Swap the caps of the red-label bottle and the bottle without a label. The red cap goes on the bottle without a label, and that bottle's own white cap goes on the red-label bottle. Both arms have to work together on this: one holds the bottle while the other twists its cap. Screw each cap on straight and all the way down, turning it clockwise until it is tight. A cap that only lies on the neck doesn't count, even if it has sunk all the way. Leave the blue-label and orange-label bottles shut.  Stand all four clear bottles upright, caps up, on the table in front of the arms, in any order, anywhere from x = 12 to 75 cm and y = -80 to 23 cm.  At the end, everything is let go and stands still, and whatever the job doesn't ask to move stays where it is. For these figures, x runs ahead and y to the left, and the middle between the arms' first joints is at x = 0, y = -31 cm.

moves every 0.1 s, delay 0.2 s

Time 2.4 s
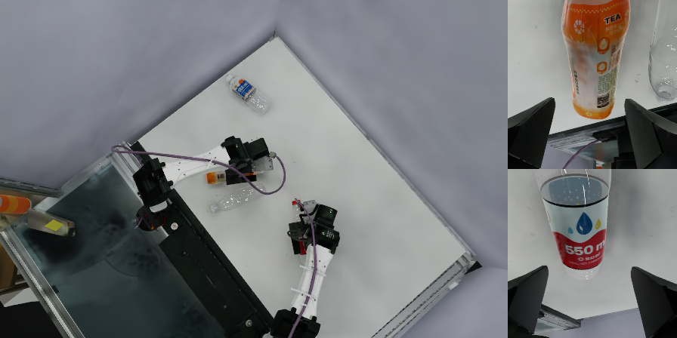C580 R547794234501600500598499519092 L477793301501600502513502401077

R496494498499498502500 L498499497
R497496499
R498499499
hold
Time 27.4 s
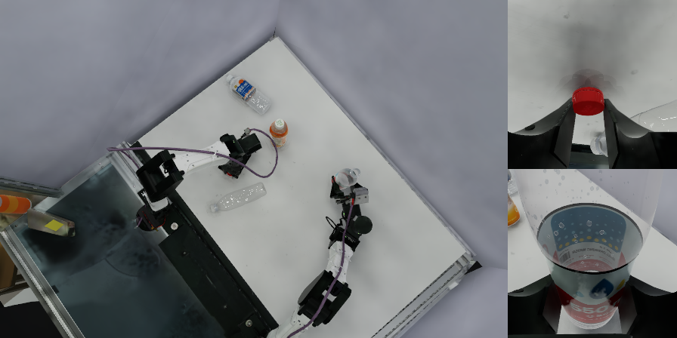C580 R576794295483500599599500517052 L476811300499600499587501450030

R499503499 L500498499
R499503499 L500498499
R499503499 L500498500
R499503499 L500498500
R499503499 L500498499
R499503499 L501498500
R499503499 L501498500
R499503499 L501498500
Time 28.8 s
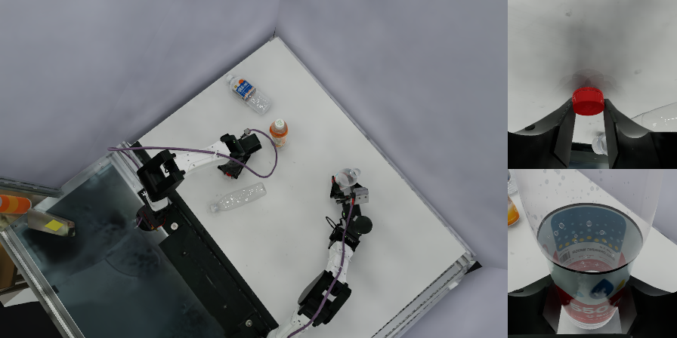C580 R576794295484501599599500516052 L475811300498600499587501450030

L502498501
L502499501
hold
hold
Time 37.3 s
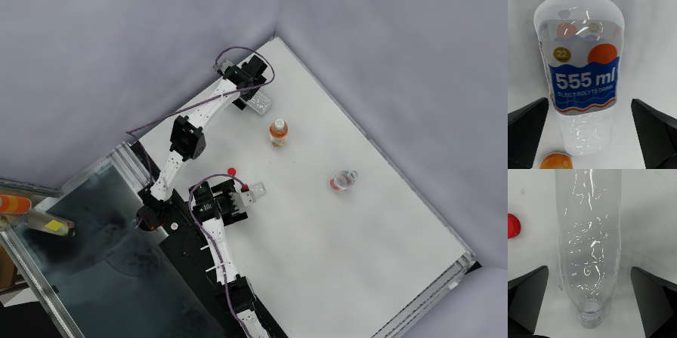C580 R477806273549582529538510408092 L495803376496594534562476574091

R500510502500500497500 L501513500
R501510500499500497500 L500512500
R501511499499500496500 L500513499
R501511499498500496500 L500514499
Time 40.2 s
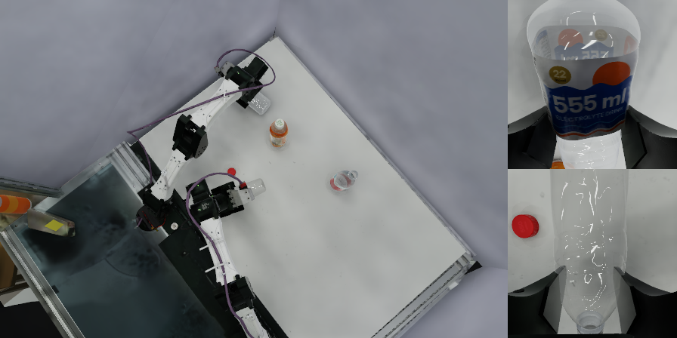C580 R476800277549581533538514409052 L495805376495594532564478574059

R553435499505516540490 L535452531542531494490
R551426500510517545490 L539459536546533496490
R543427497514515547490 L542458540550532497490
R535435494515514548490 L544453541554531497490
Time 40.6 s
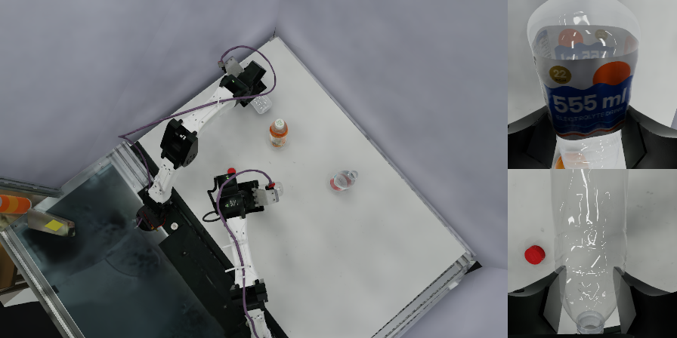C580 R493790277534591525518519404052 L499798376510585551577461550059

R525449493514512545490 L546443541557530496490
R518455498515510543490 L547434540558529495490
R508462503515507535490 L547427538559528493490
R501465504514504528490 L545429534559528493490
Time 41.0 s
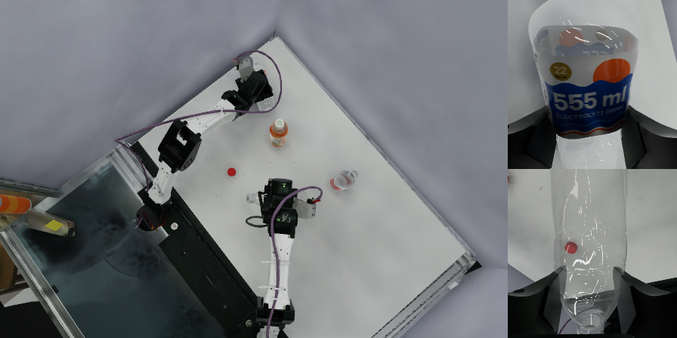C580 R512774274504595531489531406052 L508801382528564571587452508058

R493469505512501520490 L542436528558528494490
R490472506511499514490 L539449521557528496490
R489475505510498509490 L532463513555528498490
R491478504509498507490 L525467507554528499490
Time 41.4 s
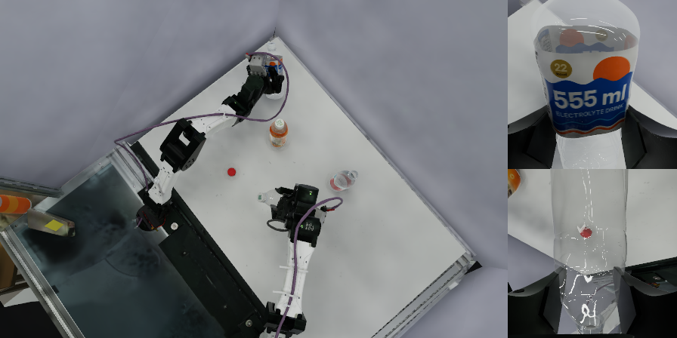C580 R516770274487592536474532409052 L520789391551526582582455464058

R493478503508499506490 L515471504550525498490
R493477503508499506490 L508470503547521497490
R495479503507499505490 L504473502539516495490
R497485502505499503490 L504475500533512494490
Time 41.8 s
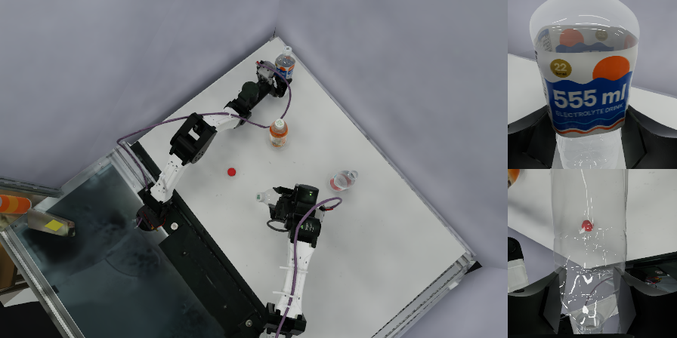C580 R515769274484591538474533409052 L527792393571501570568477431058

R499494501502500502490 L502479499524508494490
R501501501 L500483499518504495490
R501503501 L499483501513502495490
R501504501 L498482503511501496490
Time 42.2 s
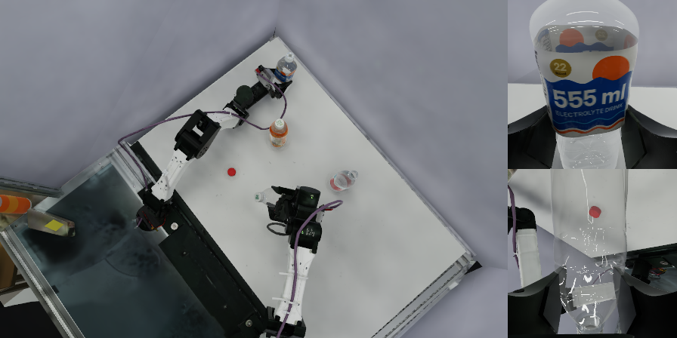C580 R513763274480588543473538411052 L529793393579485560559492420058

R501504501 L497483503509501496490
R501504501 L497482504508500496490
R501504501 L497482504508500496490
R501504501 L497482504508500496490
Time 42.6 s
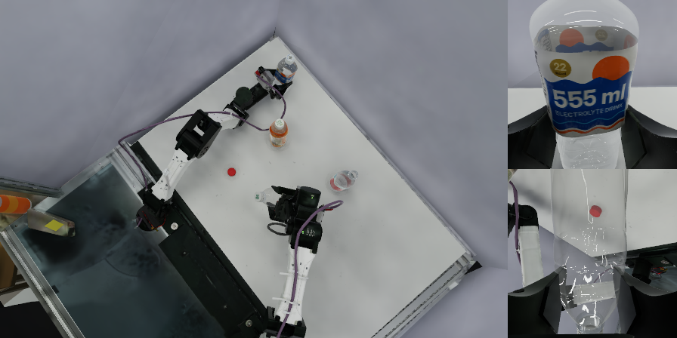C580 R513763275480588544473538411052 L529793392580483558558494419058

R501504501 L497483504508500497490
R501503501 L497485504506499497490
R501503501 L498489502504499498490
R501503500 L499494500
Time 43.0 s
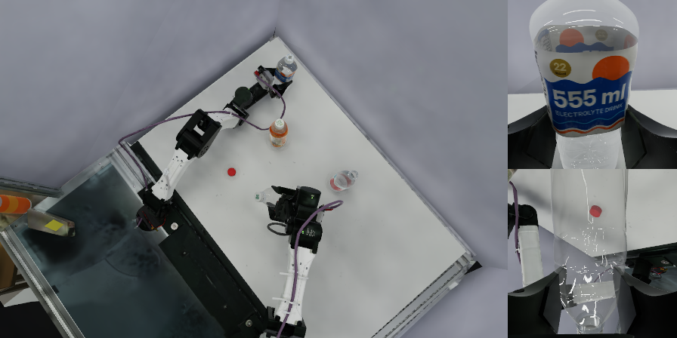C580 R513763275480588544473538411052 L529791393580479557557497418058

R501503501
R501503500
R501503501
R501503500
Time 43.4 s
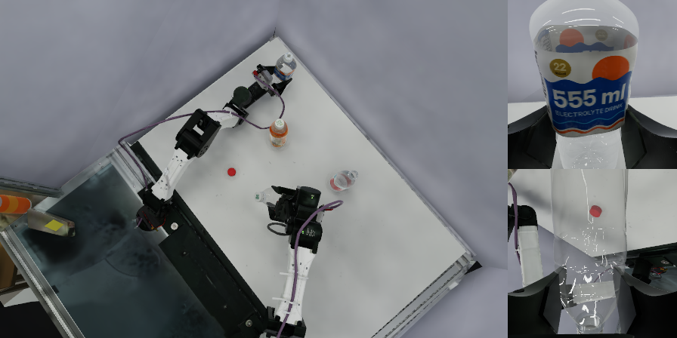C580 R513763275480588543473538411052 L528788393579476556558499418058

R500502500
L501502499
L501502499
L501502499
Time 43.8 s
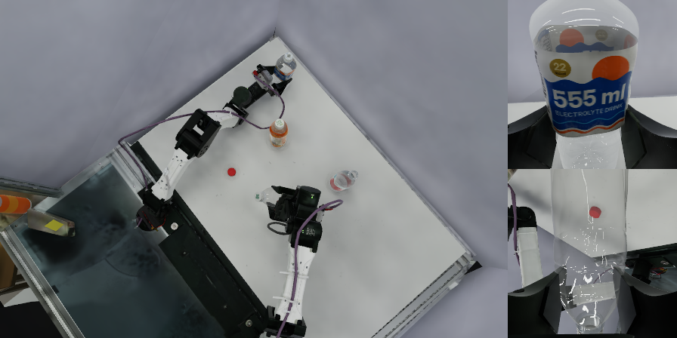C580 R513764275480588543473537411052 L528789393579476556558499418058

L501502499
hold
hold
hold
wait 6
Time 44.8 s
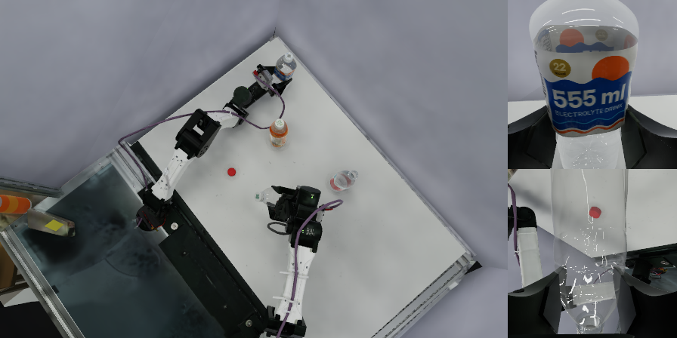C580 R513764275480588543473537411052 L529789393579477556558498418058

hold
L499500500
L500501500
L500504500
L500507500
L500510500
L500513500
L500515500
L500516500
L500514500501501499514
L500509500501501499505
L500504500502500498510
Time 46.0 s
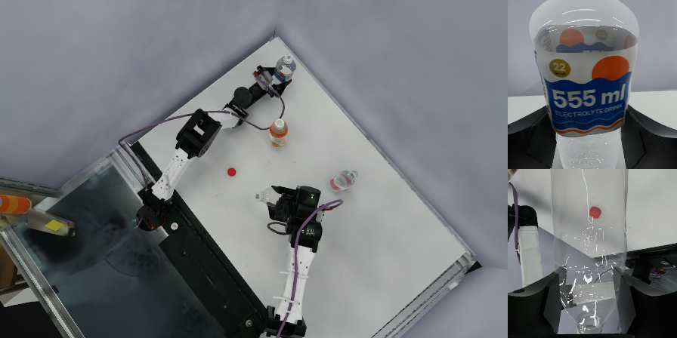C580 R513764275480588543473537411052 L528792393579478557558498418058

L501502500
L501502500502501498514
L500503500502501498512
L500503500501501499521
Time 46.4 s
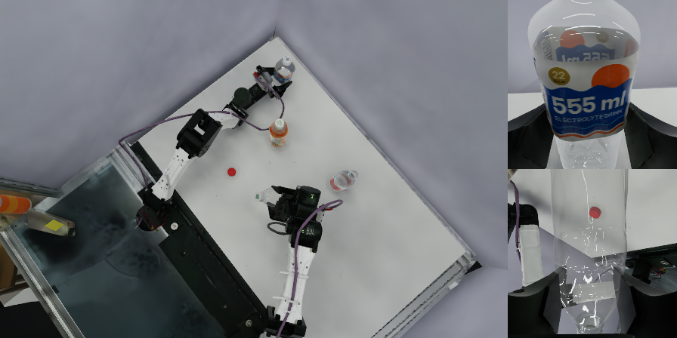C580 R513764275480588543473537411052 L528793393579478557558498418069

L500501499501500499513
L493496495500500500510
L485493490500500501500
L471493480498500503500
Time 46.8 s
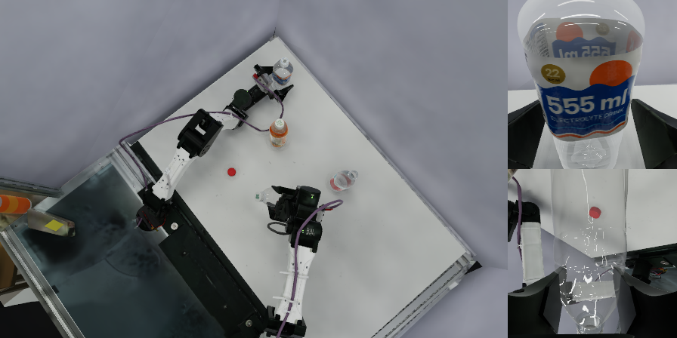C580 R513764275480588543473537411052 L528795393579477557558498418091

L459484473498500504500
L453460469501501503500
L451441469505502502500
L458432462507505506500
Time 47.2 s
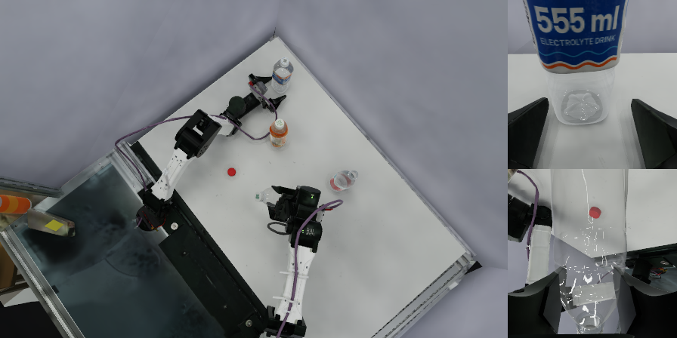C580 R513764275480588543473537411052 L520804385581489558558495419091

L464434455508508512500
L472440442509513518493
L476449433508517523493
L478465425507519527490
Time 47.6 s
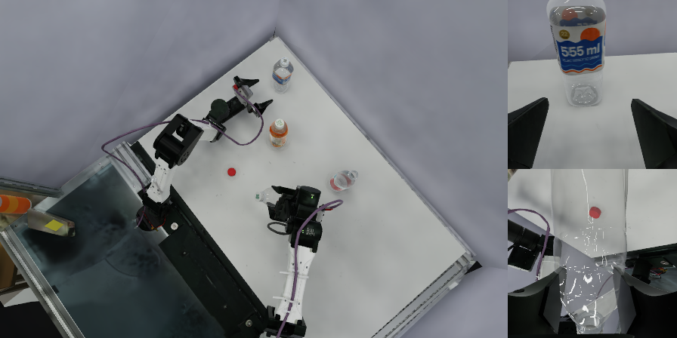C580 R513764275480588543473537411052 L508787374583491555555501417091

L480480418505521530494
L483494412505522532491
L486504407504524534495
L488508404505525534492
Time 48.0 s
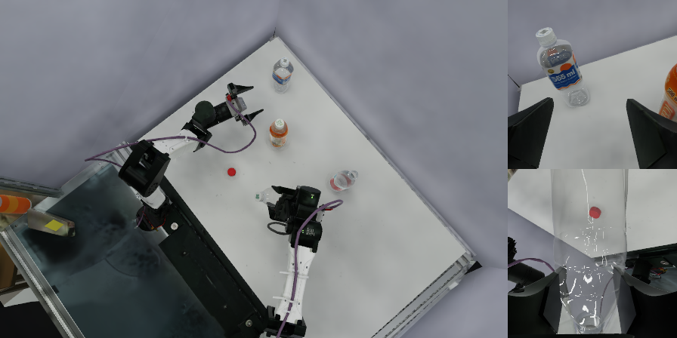C580 R513764275480588543473537411052 L501765355591499541541522411080

L487509405506526535495
L486505407509526535492
L486496410512526534495
L483488412516525533492
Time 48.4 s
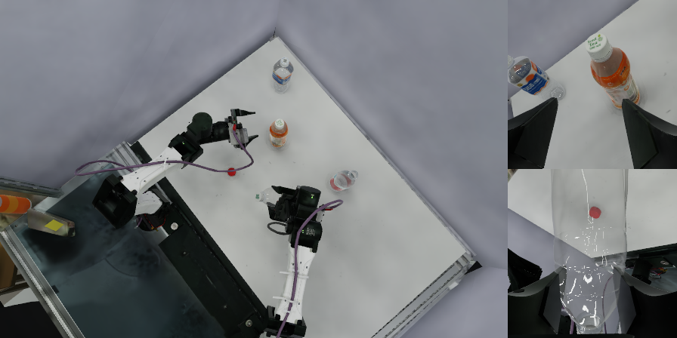C580 R513764275480588543473537411052 L500758329596520521512539409071

L479487414519523533495
L474490418523521534492
L470492421527520533495
L468497431530515530491
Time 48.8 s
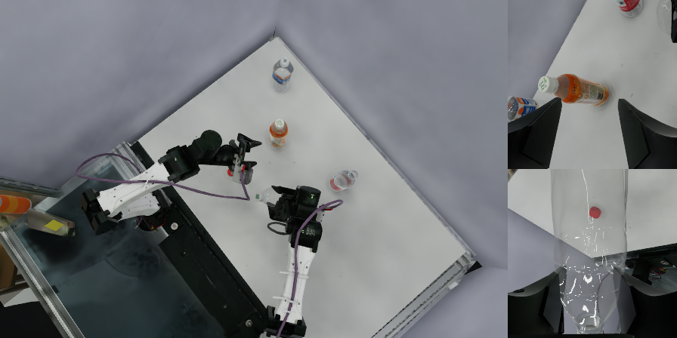C580 R513764275480588543473537411052 L502747301592539500477555419062

L467499440532512525494
L471505462527505519495
L475508480523501514500
L481510500516496511500
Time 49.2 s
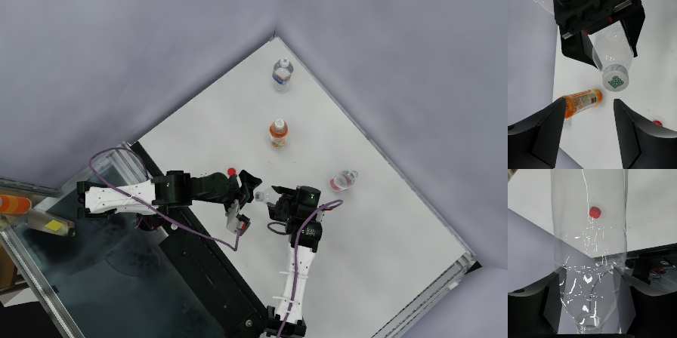C580 R513764275480588543473537411052 L499739274582556492450566445053

L486509509511495508500
L489506510507496506500
L490503507504498504500
L491503504503499504500
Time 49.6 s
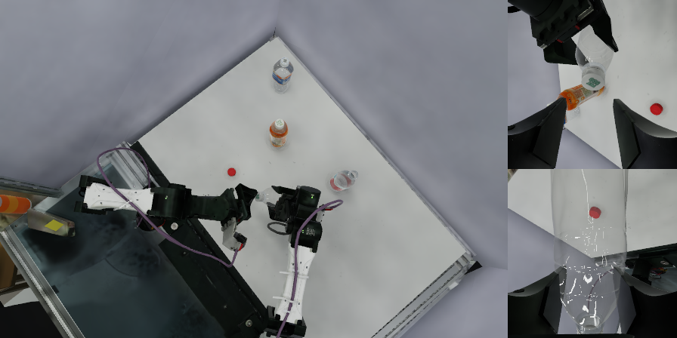C580 R513764275480588543473537411052 L496741270578563501445570454052

L491502503502500503500
L493502502502500503500
L494502501
L496500500
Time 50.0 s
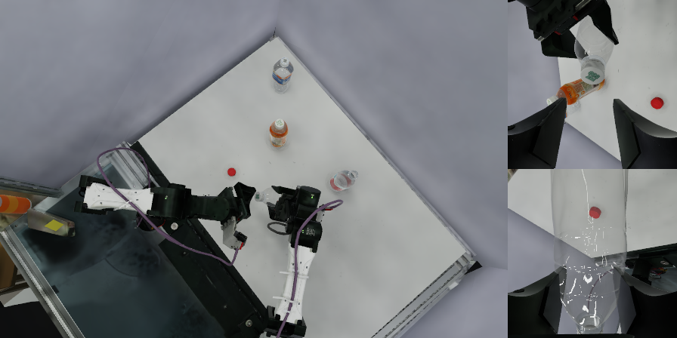C580 R513764275480588543473537411052 L495741271577564503444569455052

L498499499
L499498499
L500497499
L500497500
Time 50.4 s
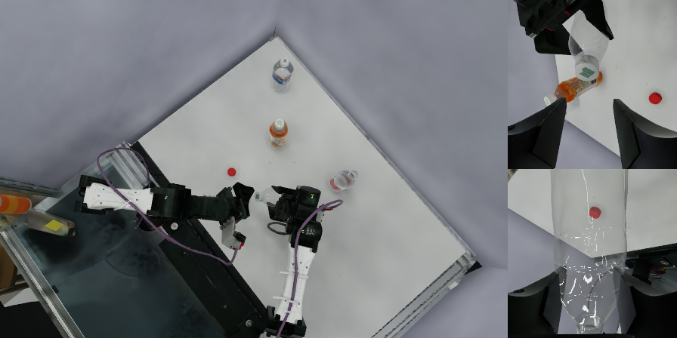C580 R513764275480588543473537411052 L494742271575566504442569456052

L500497500
L500498500
hold
hold
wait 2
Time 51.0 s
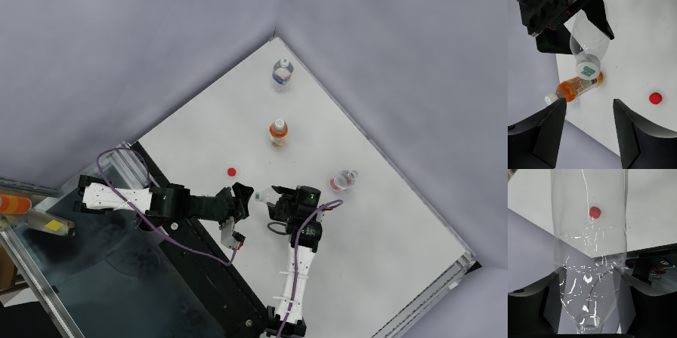C580 R513764275480588543473537411052 L494742271576565504443569456052

L504502500
L506503500500499501500
L511507500500499502500
L516511501500498504500
L522517502501498505500
L525520502501498505500
L522518502501498503500
L520514502
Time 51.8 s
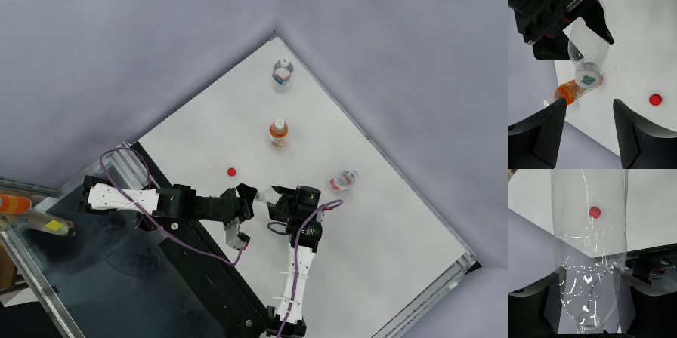C580 R513764275480588543473537411052 L497744271573568504440567456052

L516509503
L513509503
L510510503
L508510504
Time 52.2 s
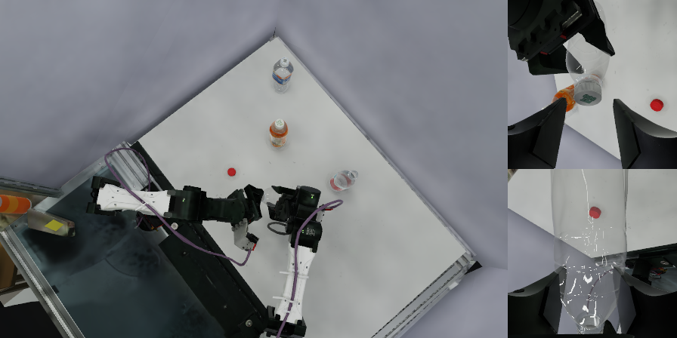C580 R513764275480588543473537411052 L501747271572569505439566456052

L506511504
L505512504500498503500
L505512504500498503500
L504512504500498503500
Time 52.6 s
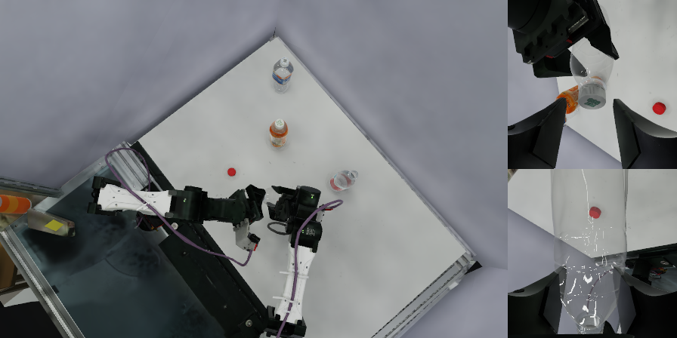C580 R513764275480588543473537411052 L502747270573568505440567456052

L503509504
L502506503
L500504502
L500504501
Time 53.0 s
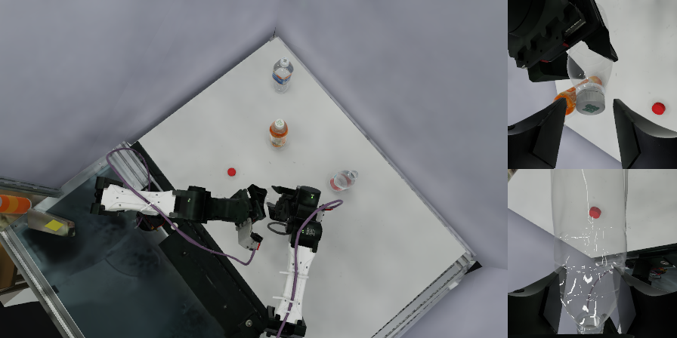C580 R513764275480588543473537411052 L503749271572569505439566456052

L499504500
L499502500
hold
hold
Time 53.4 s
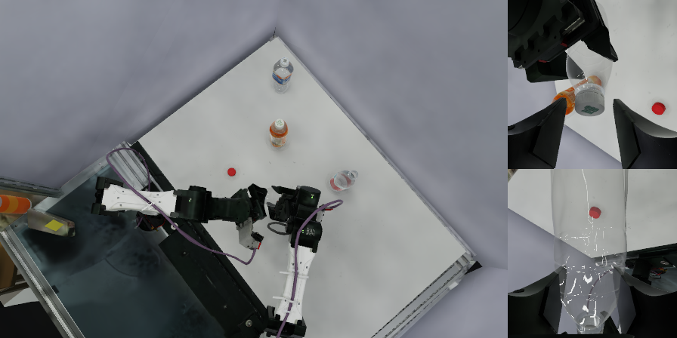C580 R513764275480588543473537411052 L503749271572570506439566456052

hold
L500500500500500500460
L500500500500500500460
L500500500500500500460
L500500500500500500472
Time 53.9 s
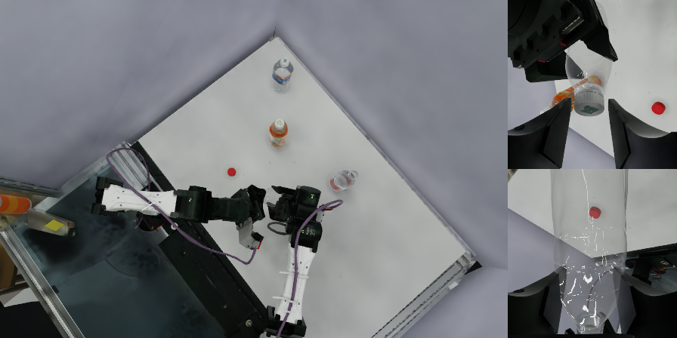C580 R513764275480588543472537411052 L503750272571570506439566456035

L500500500500500500472
L500500500500500500472
L500500500486486498490
L500500500471473497490
L500499500458460496490
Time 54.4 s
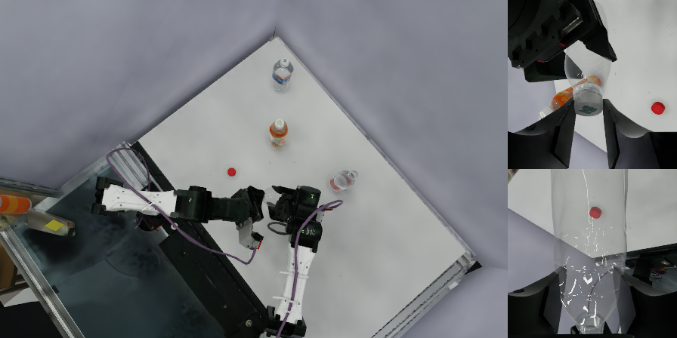C580 R513764275480588543472537411052 L503750271571570506440566455029

L499498500450453496490
R499498501 L498497499447450496490
R498498501 L496497498446449496490
R497498501 L495496498446449496490
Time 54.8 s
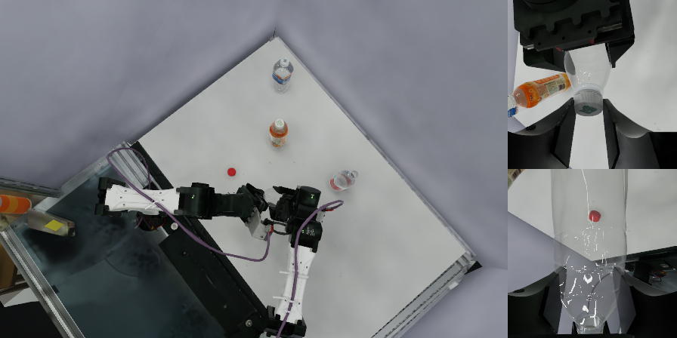C580 R514765275482589542472537411052 L504750272572569506463545419029

R497498501 L494496497445449496490
R498498501 L494496497445450497490
R498498501 L494495496445450497490
R498498501 L493495495445450497490
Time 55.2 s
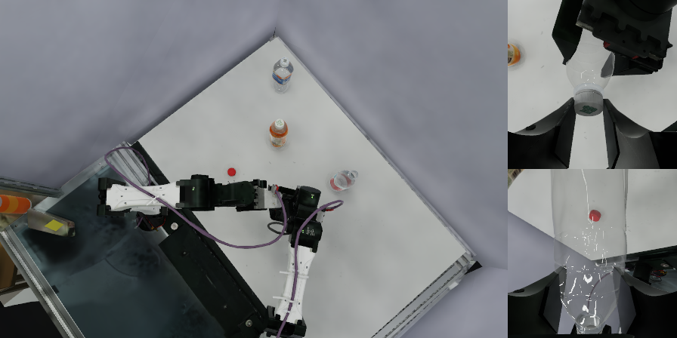C580 R514764275482589542472537411052 L504750272572569507510499401029

R497498501 L492495495445450497490
R498498501 L490494494459463498490
R498498501 L490493494473477498490
L488490494486489499490
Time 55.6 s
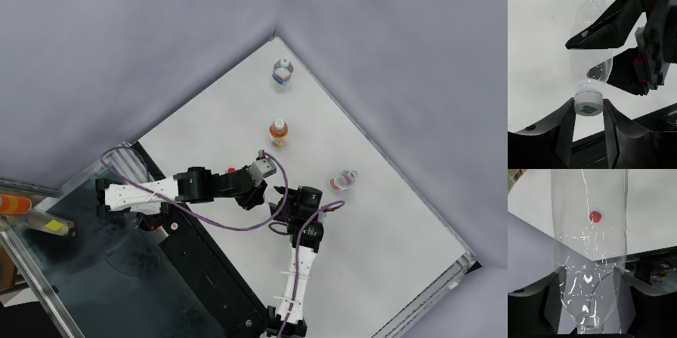C580 R515764274481589542472536411052 L503750273571570507552454428029

L485488494493496500490
R501500501 L482485495496499500490
R502501502 L479483495
R504502502 L481484495
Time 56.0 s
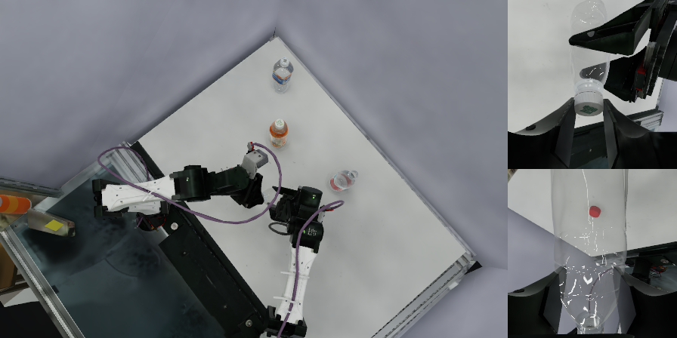C580 R514764274479588543472536411052 L502749272571570507561444445029

R505502502 L483485495
R505502502 L487488495
R504502502 L490488496
R504502501 L492487496
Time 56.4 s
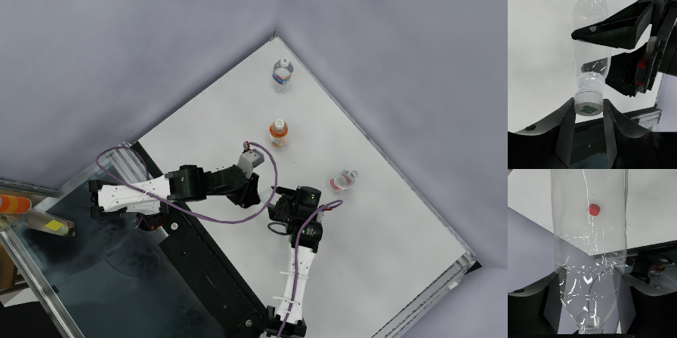C580 R513763274478588543473536411052 L499747272570571507563444446029

R503501501 L493487496
R502501501 L494487497
L495490498
L497495499
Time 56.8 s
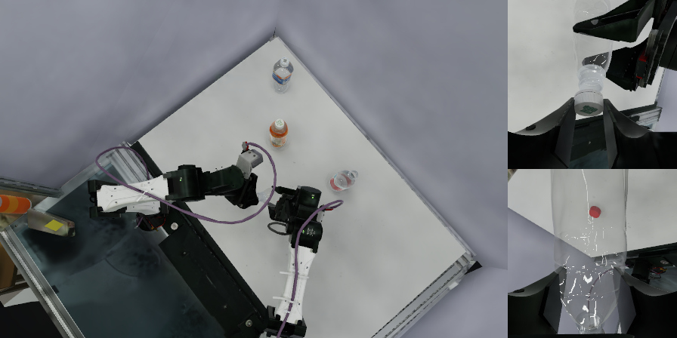C580 R514764275480588543473537411052 L498746271570571506562444446029

hold
L501503500
L502503500
L502503500
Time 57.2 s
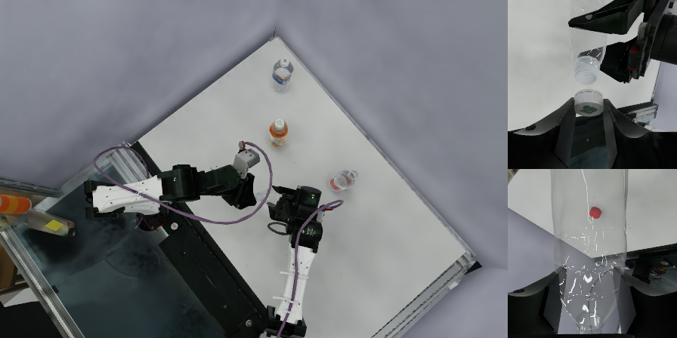C580 R514764275480588543473537411052 L497744271571570505561442446029

L502503501
L502503501
L502503501
L502503501
L502502500
L502502500
L502502500
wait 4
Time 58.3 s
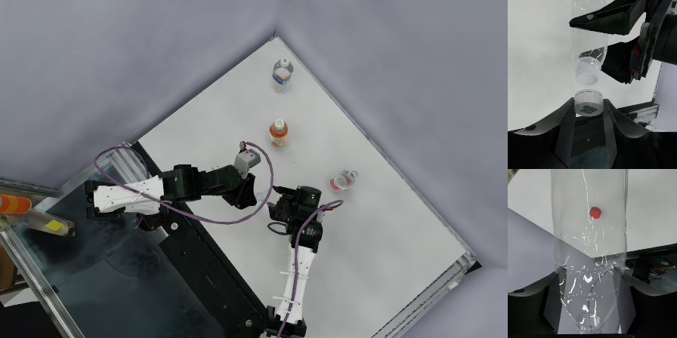C580 R514764275480588543473537411052 L497744271571571505561443446029

L495507500500499502490
L490515500499499505490
L477533501498497513490
L465548503498496519490
L454562508499496525490
L447571513501497528490
L452576518503502530490
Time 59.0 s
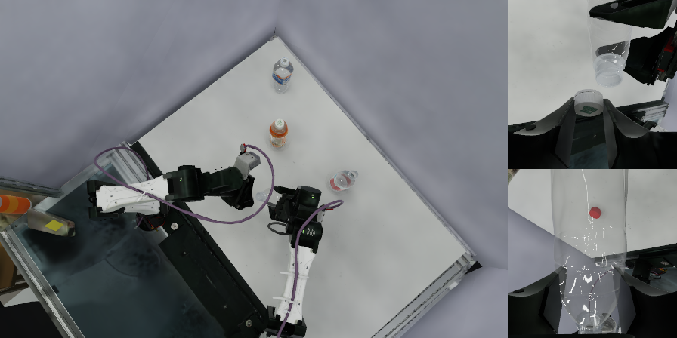C580 R514764275480588543473537411052 L493754271563578504567449447029

L458579521504507531490
L468582520503513534490
L474587518501518537490
L478581512500519534490
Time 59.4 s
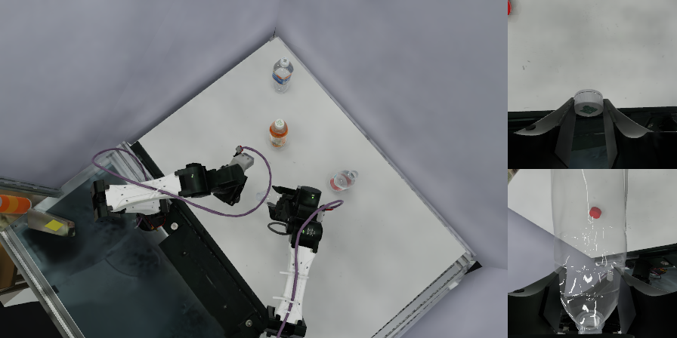C580 R514764275480588543473537411052 L482776276539592505578470445029

L479572509499518529490
L482552506499513519490
L486539505500508512490
L489525503501504506490
